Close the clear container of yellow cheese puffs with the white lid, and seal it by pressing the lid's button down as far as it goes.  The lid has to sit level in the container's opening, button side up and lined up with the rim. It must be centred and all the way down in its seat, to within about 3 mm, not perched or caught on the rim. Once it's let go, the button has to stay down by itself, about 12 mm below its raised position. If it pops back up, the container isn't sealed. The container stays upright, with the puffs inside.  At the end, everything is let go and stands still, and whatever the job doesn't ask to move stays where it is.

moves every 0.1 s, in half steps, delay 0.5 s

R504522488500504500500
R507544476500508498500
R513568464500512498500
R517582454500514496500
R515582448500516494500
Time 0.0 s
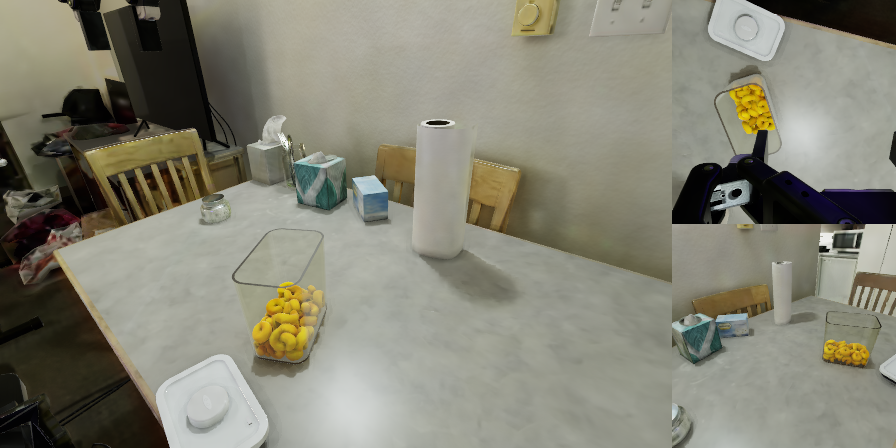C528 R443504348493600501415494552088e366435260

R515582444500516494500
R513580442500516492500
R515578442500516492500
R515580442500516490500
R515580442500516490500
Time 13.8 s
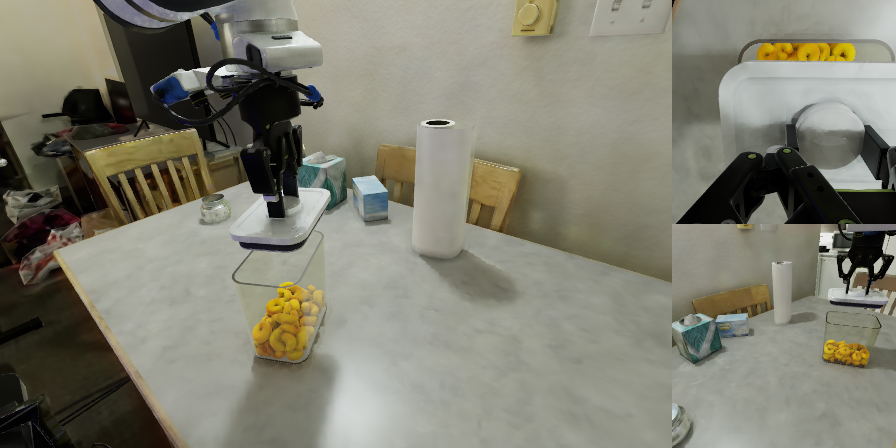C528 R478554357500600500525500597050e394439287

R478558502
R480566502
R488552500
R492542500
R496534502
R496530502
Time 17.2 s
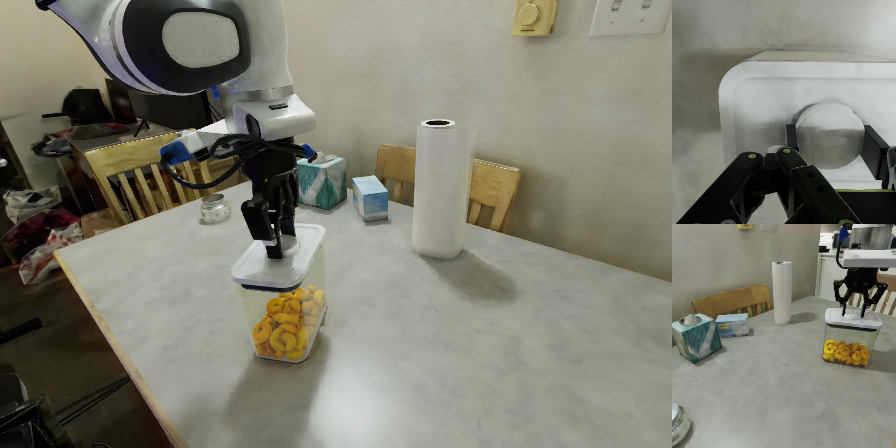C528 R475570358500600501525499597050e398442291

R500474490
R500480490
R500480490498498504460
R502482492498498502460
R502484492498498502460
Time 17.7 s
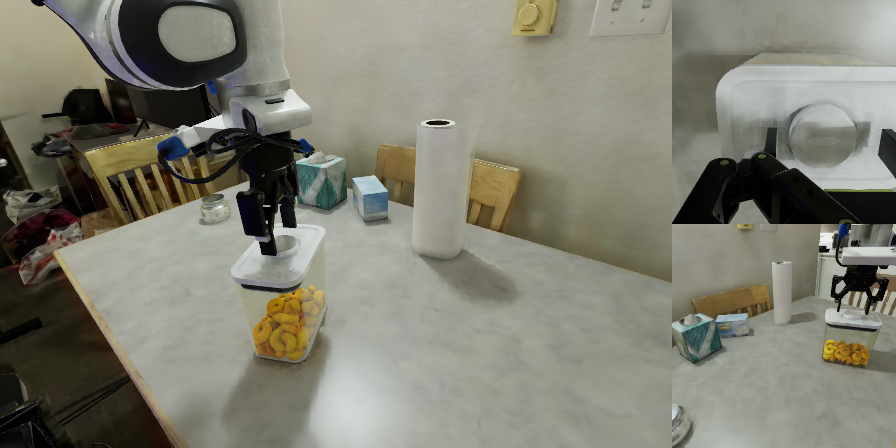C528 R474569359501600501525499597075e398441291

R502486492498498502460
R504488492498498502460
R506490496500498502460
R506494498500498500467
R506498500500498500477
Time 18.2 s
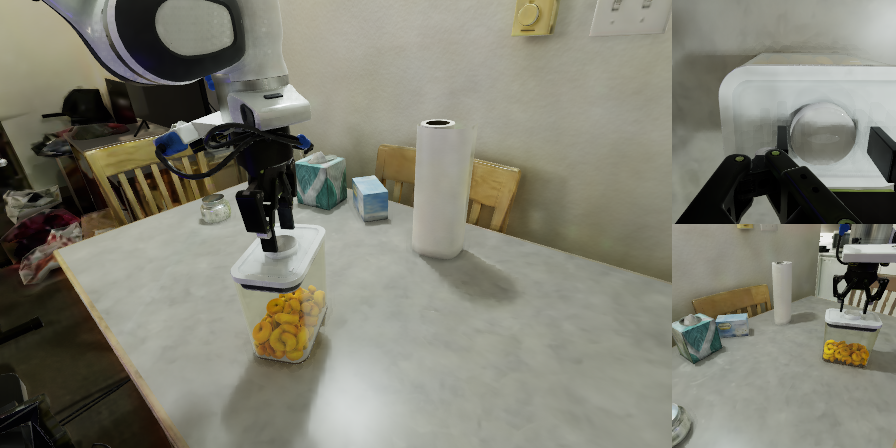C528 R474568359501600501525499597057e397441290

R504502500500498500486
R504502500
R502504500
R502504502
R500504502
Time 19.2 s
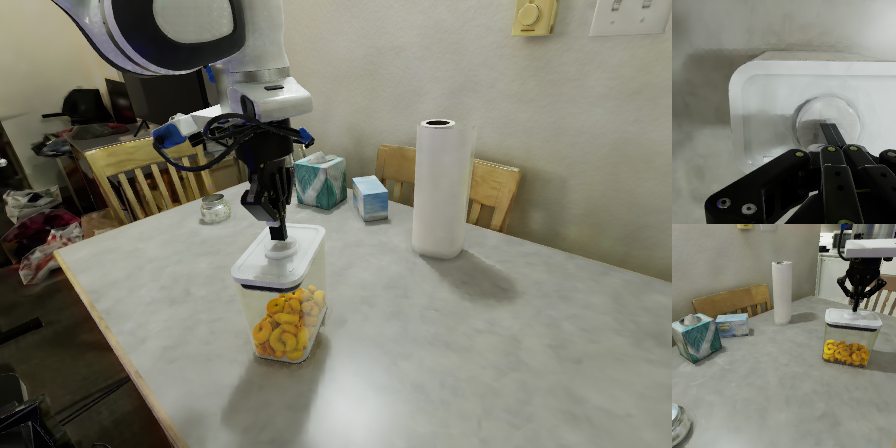C528 R474566357500600500524500597000e396441289

R502502502
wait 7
R500508502
R500514502
R500526502
R502534502
R504540502
R502552502
R500562500
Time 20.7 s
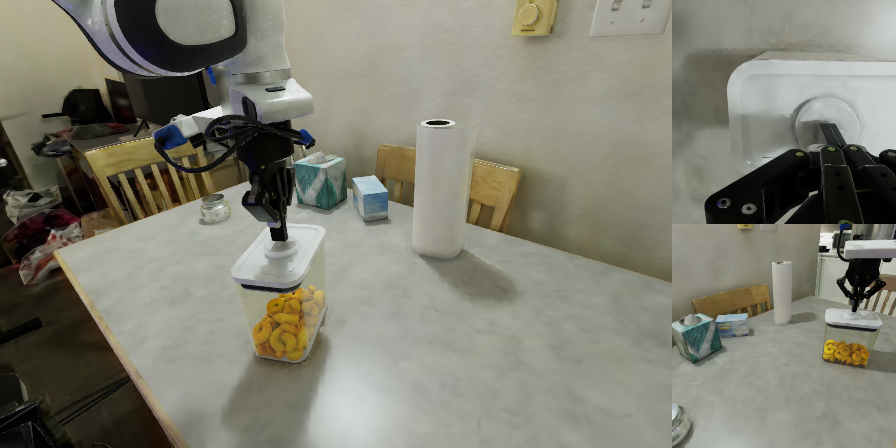C528 R474566357500600500524500597000e397441290

R498566498
R498566498
R496556496
R496554496
R496550496
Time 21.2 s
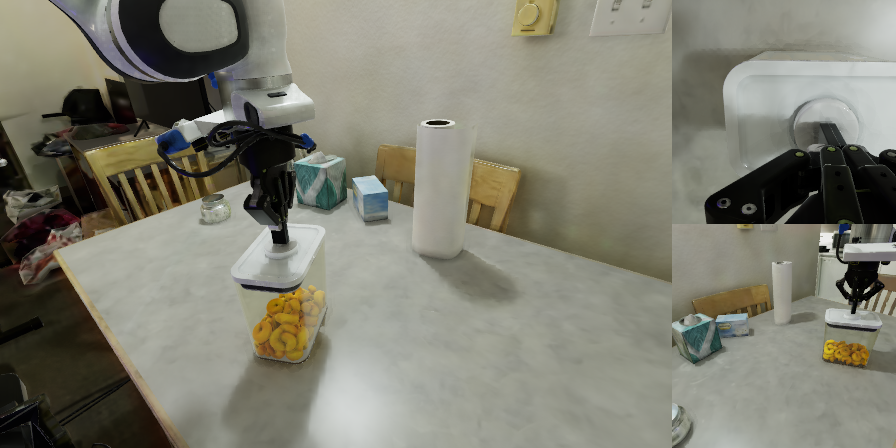C528 R475568358500600500524500597000e398441291

R496556496
R494562494
R494562494
R492562494
R492562492
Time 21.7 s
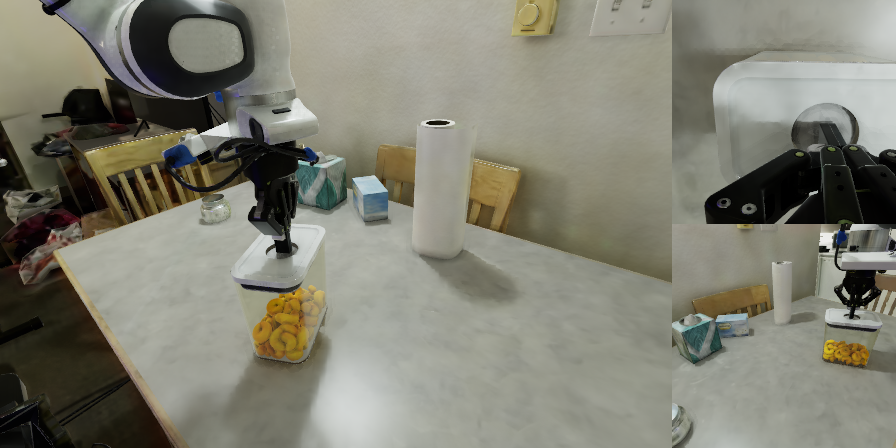C528 R475572358500600500524500597000e400442292

R492560492
R492560492
R492560492
R492560492
R492560492
R492560492
R492560492
R492560492
R492560492
R492560492
R500500500
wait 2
R496504496
R492508494
R492510494
R492510494
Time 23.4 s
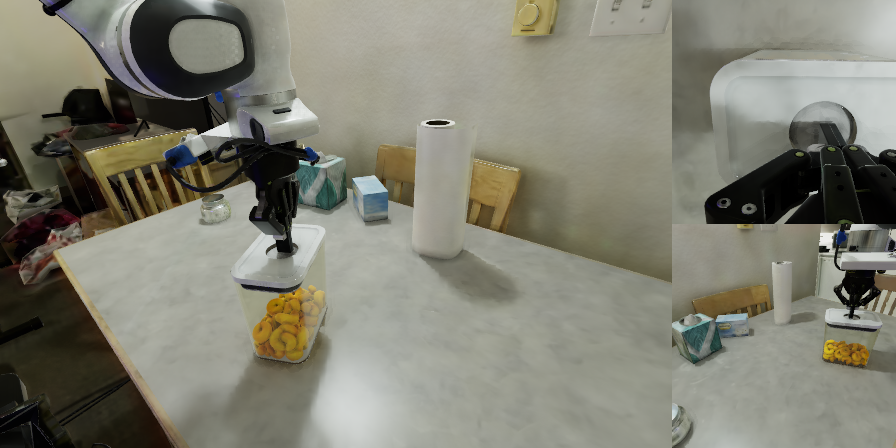C528 R476571359501600501524499597000e400443292

R492482494
R492454494
R492418494
R494386496
R498370500502500498540
R498366500504500496540
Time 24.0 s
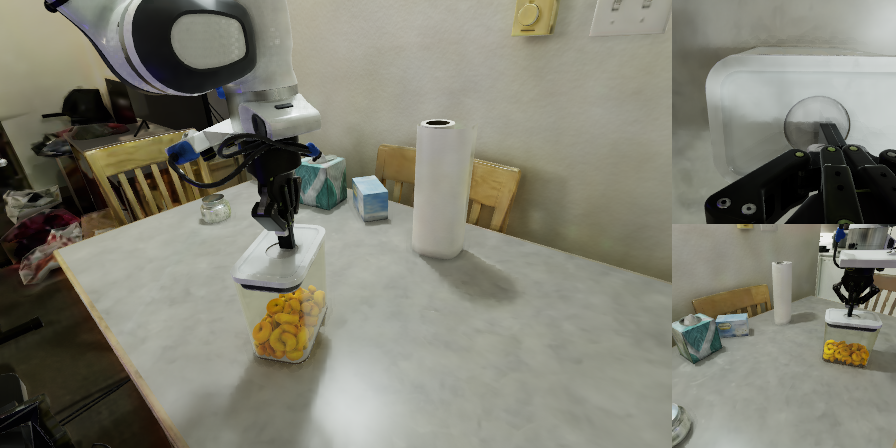C528 R477570359501600501524499597000e399442292

R498400500504500496540
R496436498504500498540
R496464498502500498540
R498480500502500498540
R498482502502500498540
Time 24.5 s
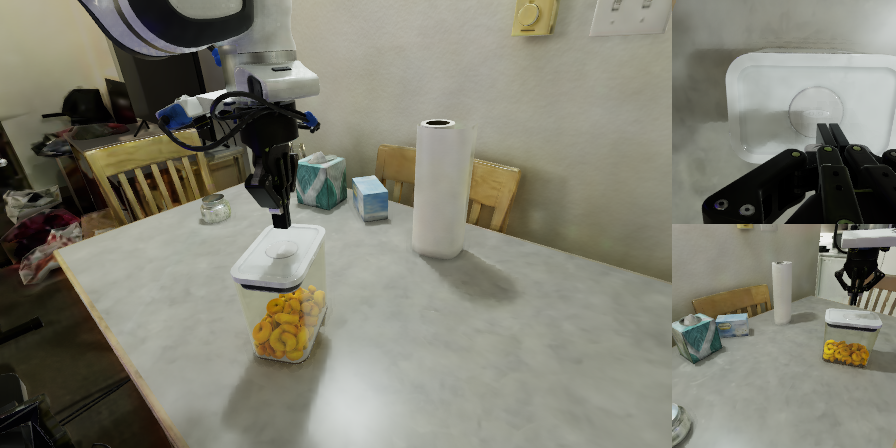C528 R476559359499600499524501597008e396440289

R498482502502500498539
R498482502502500498530
R498484502502500498521
R498488500502500500512
R498494498
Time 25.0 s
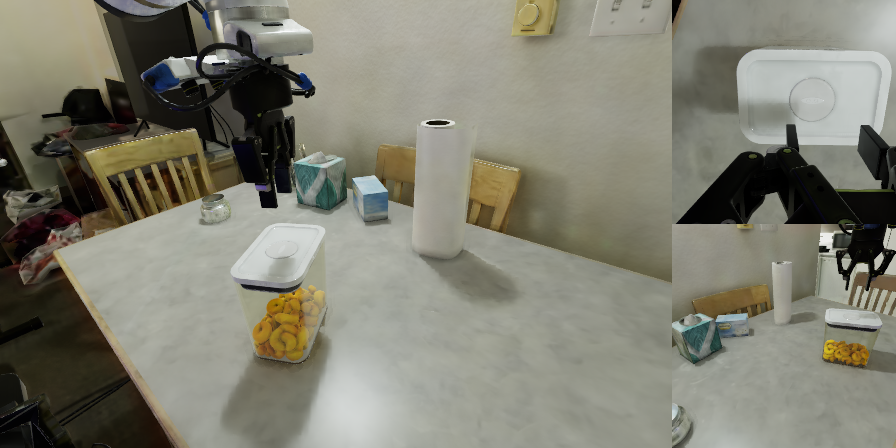C528 R476551358500600500524501597058e392439286

hold
R498504500
R498504502
R498504502
R498504502
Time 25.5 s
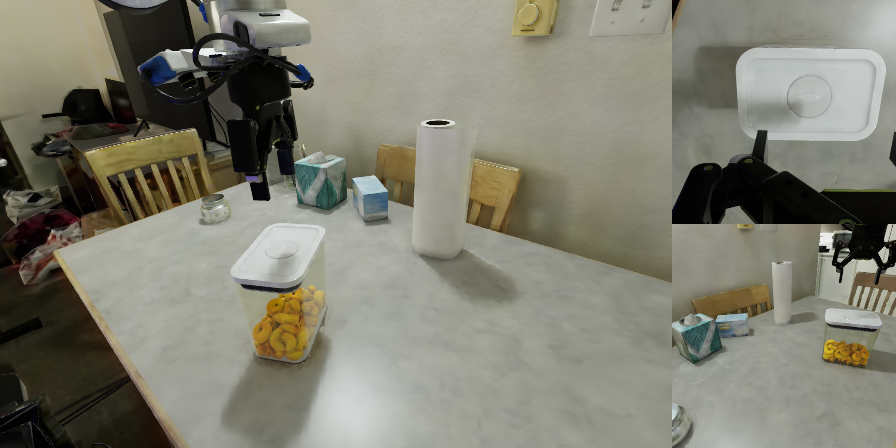C528 R476548359501600500524499597088e391438285

R498504502
R498504502
hold
hold
hold
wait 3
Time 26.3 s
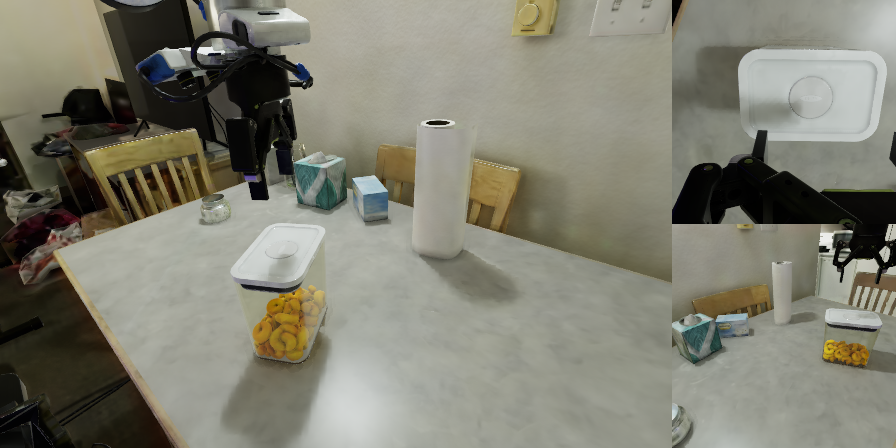C528 R475548358500600500524500597088e391438285

hold
hold
hold
hold
hold
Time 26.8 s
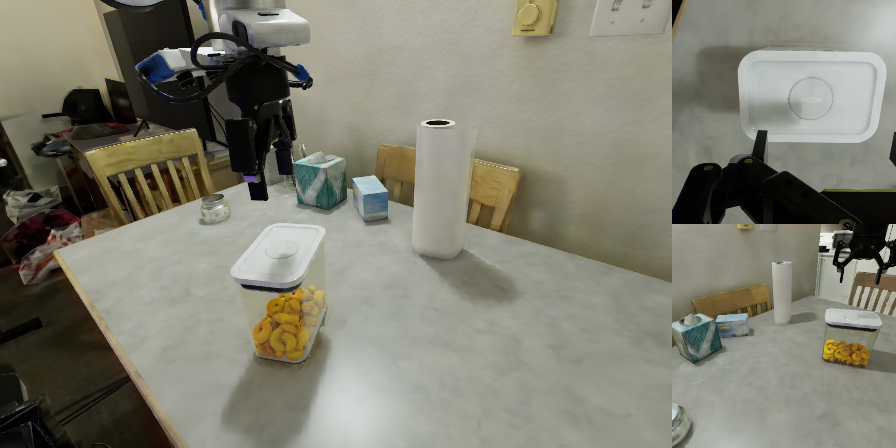C528 R475548358500600501524499597088e391438285

hold
hold
hold
hold
hold
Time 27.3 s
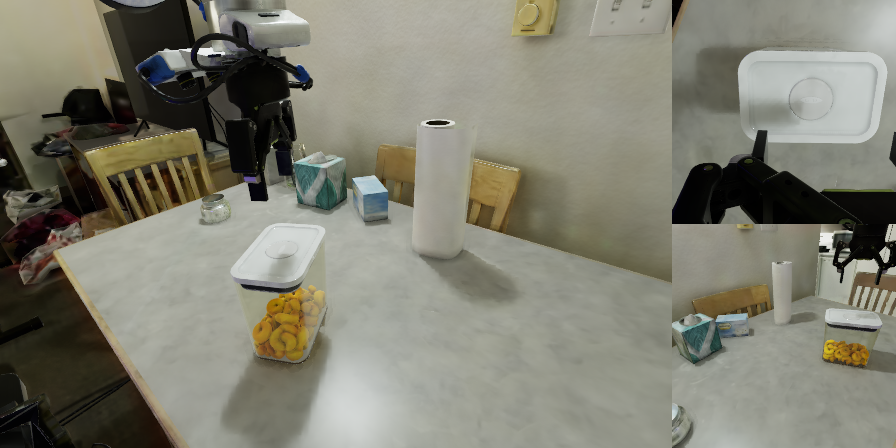C528 R475549358500600500524500597088e391438285

done
